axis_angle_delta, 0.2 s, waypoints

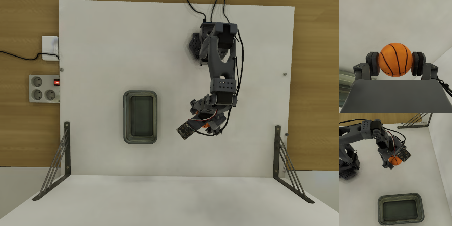R 221 -14 88, 33 -5 -94, 75 62 23, 57. Camera 163 -131 726, 6 2 -100, -2 100 2

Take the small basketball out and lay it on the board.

position: -0.2 2.1 -0.4; rotation: 0.00 0.07 1.00 3.7; gripper: 4.4
